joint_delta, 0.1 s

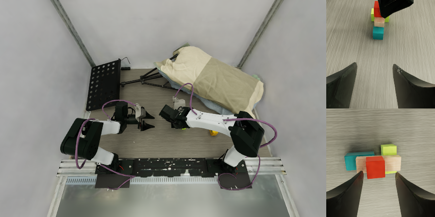R joints 57 97 65 -44 31 52, 231 -68 69, 54 -11 -84, -2 -99 12, 52. L joints -13 88 23 32 69 31, 240 94 80, 8 -98 -20, -100 -9 1, 57. Camera -110 13 854, 49 2 -87, -1 -100 -3

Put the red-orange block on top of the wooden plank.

R500479497501500500501 L500500500500500500501
